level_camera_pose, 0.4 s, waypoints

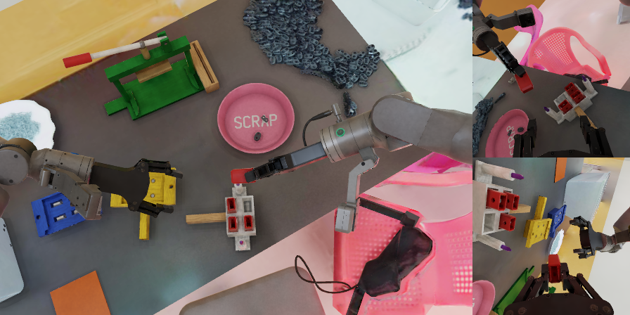R -8 687 198, -88 44 -20, -36 -88 -31, 16. L -153 692 173, 92 37 -13, -30 46 -83, 59. Camera 855, -5 95 32, 100 6 0
R498672299412544480464412469016 L462673293592537487470546417059

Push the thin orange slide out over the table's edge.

R497674298420558481448419472000 L451676288583553486457546422060
